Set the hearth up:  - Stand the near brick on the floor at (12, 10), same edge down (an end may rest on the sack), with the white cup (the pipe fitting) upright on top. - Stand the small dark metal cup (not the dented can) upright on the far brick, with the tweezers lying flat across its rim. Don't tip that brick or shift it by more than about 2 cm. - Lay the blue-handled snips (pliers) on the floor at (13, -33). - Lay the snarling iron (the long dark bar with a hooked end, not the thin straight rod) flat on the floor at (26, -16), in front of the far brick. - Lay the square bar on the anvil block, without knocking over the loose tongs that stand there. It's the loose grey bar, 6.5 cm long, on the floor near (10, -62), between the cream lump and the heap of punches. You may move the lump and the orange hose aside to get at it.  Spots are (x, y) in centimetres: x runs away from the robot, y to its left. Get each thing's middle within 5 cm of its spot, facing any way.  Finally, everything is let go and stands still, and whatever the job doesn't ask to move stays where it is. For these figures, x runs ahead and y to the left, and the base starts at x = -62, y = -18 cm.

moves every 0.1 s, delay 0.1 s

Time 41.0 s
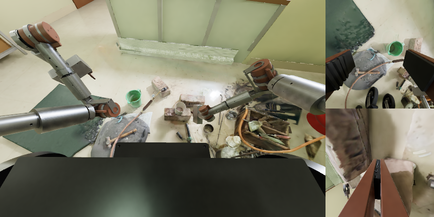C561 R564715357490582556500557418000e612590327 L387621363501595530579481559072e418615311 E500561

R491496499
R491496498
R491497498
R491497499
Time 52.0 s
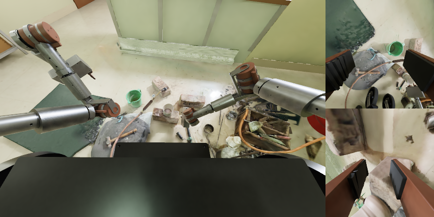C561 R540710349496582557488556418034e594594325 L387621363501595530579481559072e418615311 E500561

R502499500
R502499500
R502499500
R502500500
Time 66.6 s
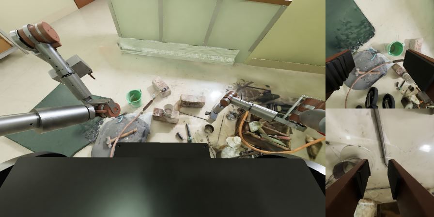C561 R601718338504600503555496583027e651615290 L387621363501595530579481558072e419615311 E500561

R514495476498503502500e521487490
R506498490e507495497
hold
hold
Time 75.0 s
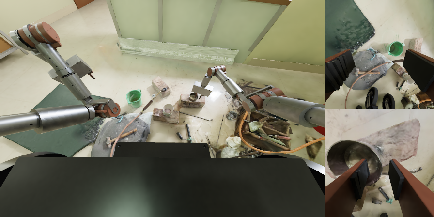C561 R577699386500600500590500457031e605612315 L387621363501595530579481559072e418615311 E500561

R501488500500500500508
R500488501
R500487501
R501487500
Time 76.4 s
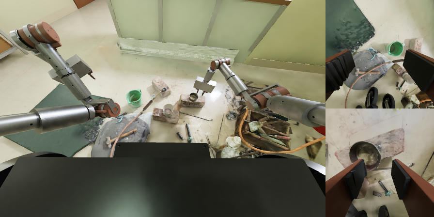C561 R578686386501600500590499457038e610612315 L387621363501595530579481559072e418615311 E500561

R520511496506497494500e521509489
R526517491508495492500e531512483
R528522481508492492500e539513478
R527525468508490492500e546511473
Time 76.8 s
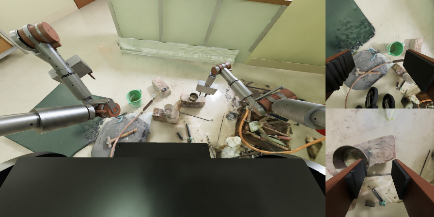C561 R586691383510599511593495462038e620615309 L387621363501595530579481559072e418615311 E500561

R523530453506488493500e550508470
R517534435503485495500e551504467
R513534416500484497500e552499465
R510531400495484500500e550493466
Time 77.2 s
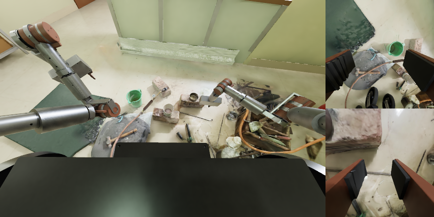C561 R593704360514597522598490481038e640618296 L387621363501595530579481559072e418615311 E500561

R509525390491484502500e546489468
R509517386490486503500e541486470
R509508390489490504500e535484474
R509501403488492504500e528484479
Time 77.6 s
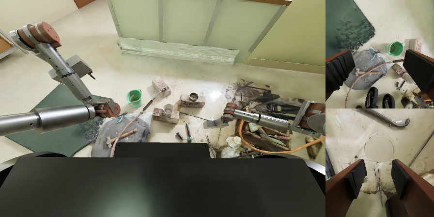C561 R594713314506599512600494503038e658613283 L387621363501595530579481559072e418615311 E500561

R508497427490494503500e520487486
R506497457494497502500e512492492
R503499484e505497497
R501500498
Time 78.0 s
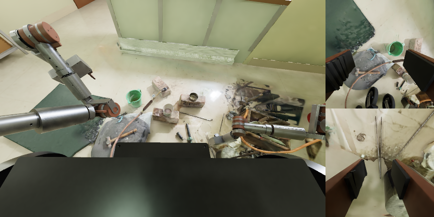C561 R596712287500600501599499511038e666609277 L387621363501595530579481559072e418615311 E500561

hold
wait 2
R500506499
R500511499
R500513499
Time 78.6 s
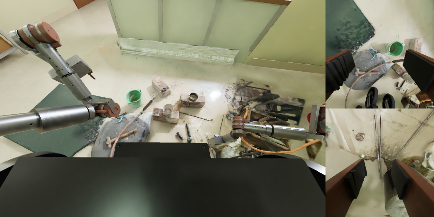C561 R596713287500600500599500511038e666609277 L387621363501595530579481559072e418615311 E500561

R500513499
R500513499500499500500
R499514499
R500513498
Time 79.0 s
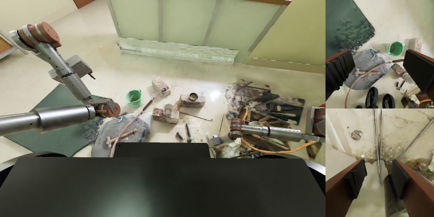C561 R596719287500600501599500512038e665611275 L387621363501595530579481559072e418615311 E500561

R500513498500499500500
R500513499
R499513499
R500514499
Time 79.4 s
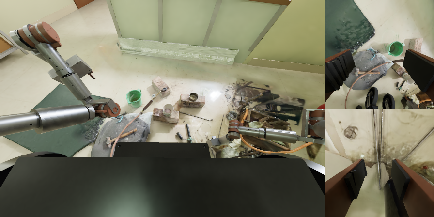C561 R596725287500600501599500512038e663614274 L387621363501595530579481559072e418615311 E500561

R500514499
R500512499
R500510500
R500509500
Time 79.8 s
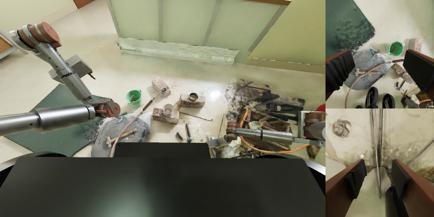C561 R596730286500600501599500513038e661616273 L387621363501595530579481559072e418615311 E500561

R499508500
R499505500500499500462
R500501499500499500462
R500500500500500500484
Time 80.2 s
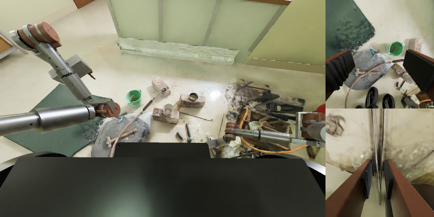C561 R596733286500600501599500513014e660618273 L387621363501595530579481559072e418615311 E500561

R500500500500500500491
R500500500500500500491
R500500500500500500491
R500495500
R500490500
R500488500
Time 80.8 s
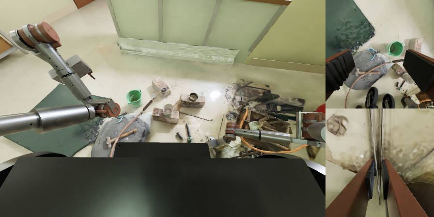C561 R596731286500600501599500514010e660617273 L387621363501595530579481559072e418615311 E500561

R500488500
R500488501
R500488501
R500488500
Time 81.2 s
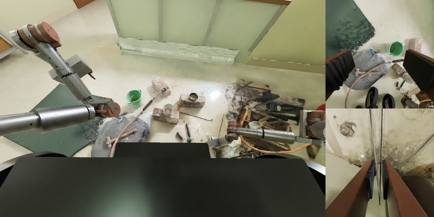C561 R596726286500600501599500514010e662615274 L387621363501595530579481559072e418615311 E500561

R500488501
R500489501
R500489500
R500488500
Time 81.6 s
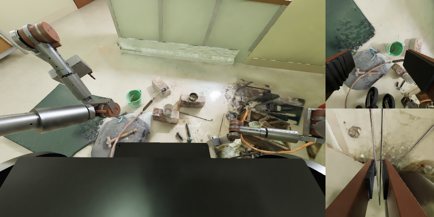C561 R596721286500600501599500514010e664613275 L387621363501595530579481559072e418615311 E500561

R500488501
R500488501
R500488500
R500488501
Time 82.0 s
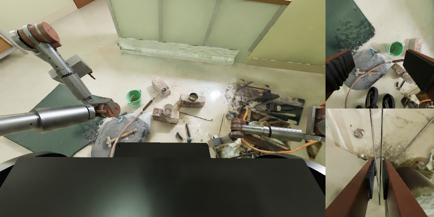C561 R596716286500600501599500514010e665610276 L387621363501595530579481559072e418615311 E500561

R500488501
R500494501e501494507
Re500497506
hold
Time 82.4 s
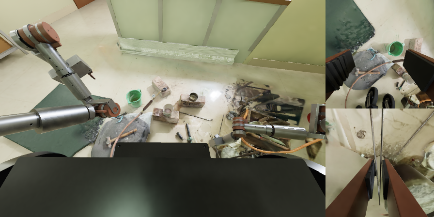C561 R596712286500600501599500514010e666608278 L387621363501595530579481559072e418615311 E500561

hold
hold
R499501508501501500491e498502501
R497503531505504499491e493506505
R493504560509507498491e484511511
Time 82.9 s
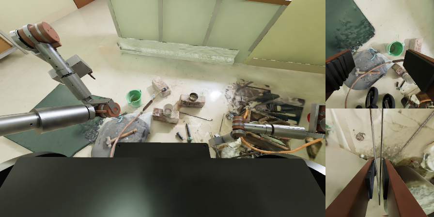C561 R596712289501600502599499512010e665609279 L387621363501595530579481559072e418615311 E500561

R489502585512511497491e476515516
R488496604514515497491e468518520
R487488615514518498491e462517524
R489479616513521499491e456515528
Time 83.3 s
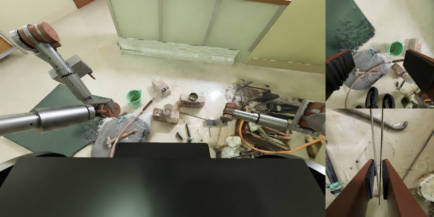C561 R593712328508598519599493492010e654614286 L387621363501595530579481559072e418615311 E500561

R490471610510524501491e452511530
R490467597507526503491e447507532
R488467581503525505491e446502532
R484470562499524507491e444497531
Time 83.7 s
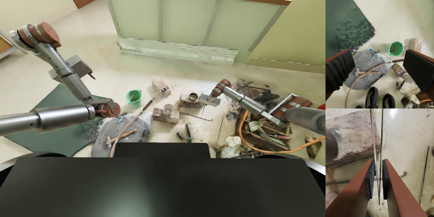C561 R591700373517595527589497455010e634619299 L387621363501595530579481559072e418615311 E500561

R479475543495523509491e446492528
R472479527492519510491e448488525
R467483514491515510491e453486522
R465487504490512510491e459485517
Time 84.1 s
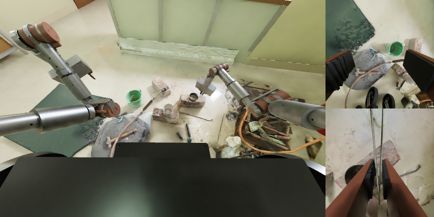C561 R583690390511598514571502429010e612615311 L387621363501595530579481559072e418615311 E500561

R467489499491509508491e466486514
R473492496493506506491e476489509
R483495497496503504491e486494505
R493498499e495498502
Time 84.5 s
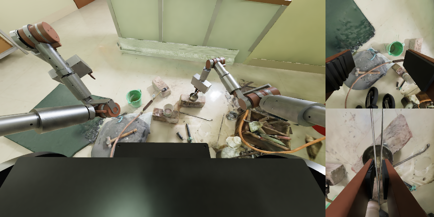C561 R570686389501600501561500421010e599610317 L387621363501595530579481559072e418615311 E500561

hold
hold
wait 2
R499506500
R498511500
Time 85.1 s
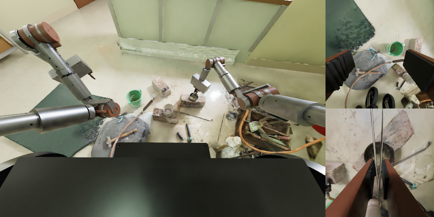C561 R570687389501600500561500421010e598610317 L387621363501595530579481559072e418615311 E500561

R497512499
R497512499
R498512499
R499512500
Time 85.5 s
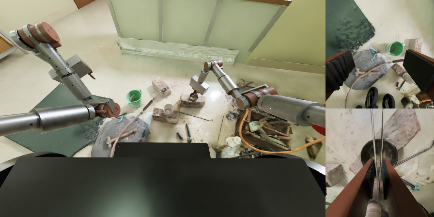C561 R569692389501600500561500421010e596610317 L387621363501595530579481559072e418615311 E500561

R499507500
R499505499
R500508500
R500507500
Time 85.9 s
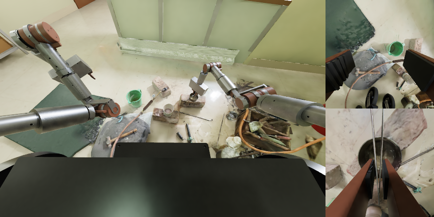C561 R569695389501600500561500421010e595609317 L387621363501595530579481559072e418615311 E500561

R499506500
R499504500500499500517
R500500500500500500517
R500500500500500500509
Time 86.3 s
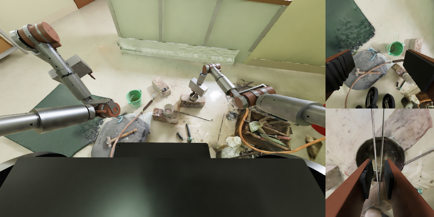C561 R569697389501600500561500421022e594609317 L387621363501595530579481559072e418615311 E500561

hold
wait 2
R500494499
R500488500
R500493501
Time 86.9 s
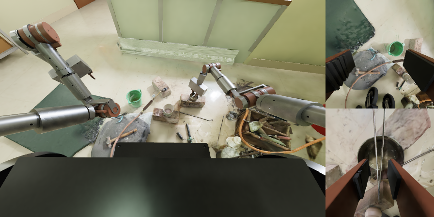C561 R568695389501600500561500421027e595609317 L387621363501595530579481559072e418615311 E500561

R500493500500500500530
R500488499500500500530
R501493500500500500510
R501493501
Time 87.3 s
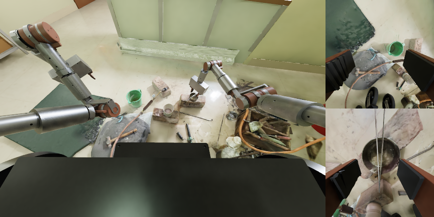C561 R568691389501600500561500421057e596610317 L387621363501595530579481559072e418615311 E500561

R500488501
R500493500
hold
hold
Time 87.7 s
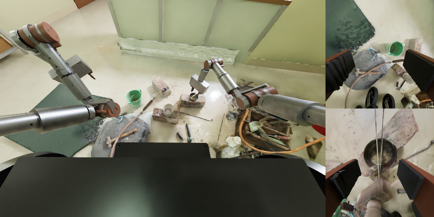C561 R568688389501600500561500421057e597610317 L387621363501595530579481559072e418615311 E500561

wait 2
R504500503501499499500e503501500
R515499508504495497500e510502499
R528498515508490495500e522505497
R539497519510484491500e531506495
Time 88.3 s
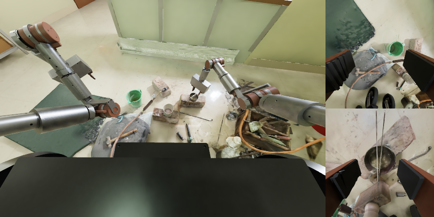C561 R573688392504600505566501425057e600610317 L387621363501595530579481559072e418615311 E500561

R547495519511479488500e539506493
R549494516512474486500e548505489
R550496508511469483500e555503486
R546498497508464481500e559499483
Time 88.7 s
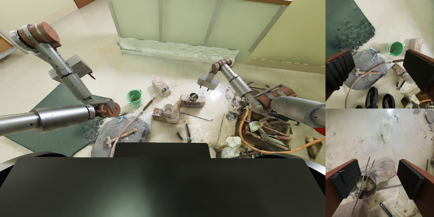C561 R592685399517595526589497454057e618612313 L387621363501595530579481559072e418615311 E500561

R540503484505461480500e561494480
R534510467501458479500e562490476
R529517449497456480500e561484473
R526523432493457482500e560478472
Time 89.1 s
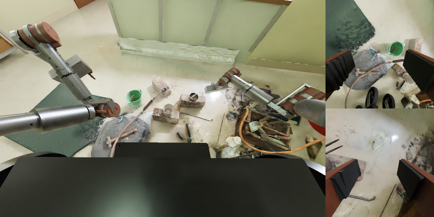C561 R607687389522587544594469514057e644609303 L387621363501595530579481559072e418615311 E500561

R525525415489458483500e555474471
R524524403485460486500e550470471
R525521394483463489500e544467472
R524514391483467492500e539465474
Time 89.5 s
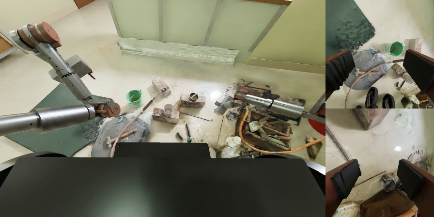C561 R616698345513592537551462577057e668596289 L387621363501595530579481559072e418615311 E500561

R522507395483472495500e532466477
R519500406484477497500e525469480
R515496421487483499500e519474484
R511494442490488500500e513481488
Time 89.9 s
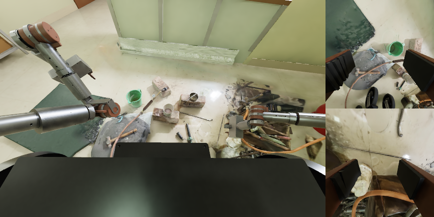C561 R622699308507598520519479596057e679585281 L387621363501595530579481558072e418615311 E500561

R507496467494493500500e507489493
R503499489e502496498
R501500498
hold
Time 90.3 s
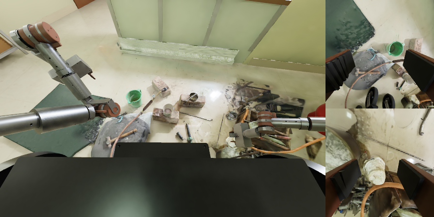C561 R624698295505599512511487599057e682579278 L387621363501595530579481559072e418615311 E500561

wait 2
R504502498501498499500e501500499
R516509494502492497500e503497495
R530516487502485496500e506493491
R541519478501479495500e508489488
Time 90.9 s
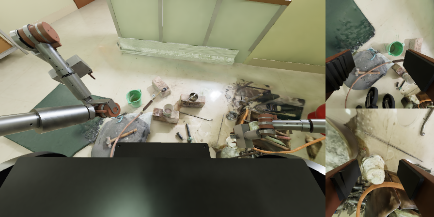C561 R628701294506599516501484599057e683578276 L387621363501595530579481559072e418615311 E500561

R547519469500475494500e509487487
R547516463499473494500e508486488
R542511461497474495500e507487490
R533507465496479497500e505489493
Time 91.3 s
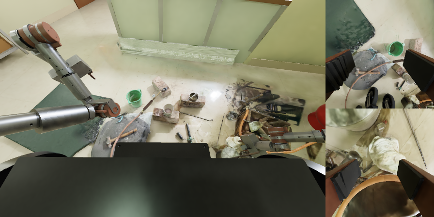C561 R648709279507598518457487589057e686573271 L387621363501595530579481559072e418615311 E500561

R521503477497488498500e503493496
R508501491499496499500e501498498
R501501498
hold
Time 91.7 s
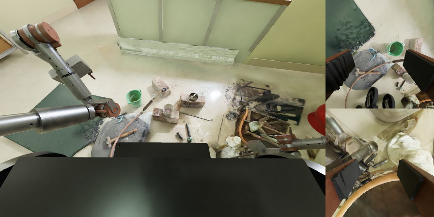C561 R654710272507598516447490584057e687570269 L387621363501595530579481559072e418615311 E500561

hold
hold
R502505502499495500460
R504510503497490500460
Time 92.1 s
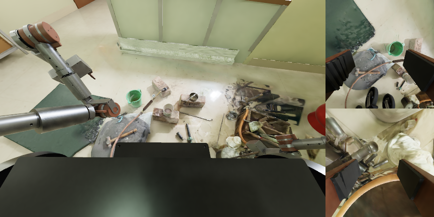C561 R654710272506599516444490582036e687571270 L387621363501595530579481559072e418615311 E500561

R506512505496490499465
R506512506497490499484
R503512506498491500500
R502512505497493500500
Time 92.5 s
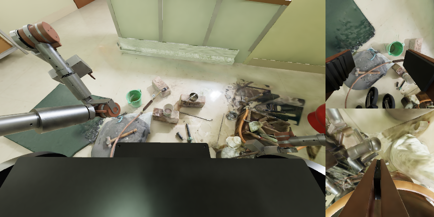C561 R656715274505599512433495574000e686572272 L387621363501595530579481559072e418615311 E500561

R501507504498497500500
R500507505
R500511505
R499513506
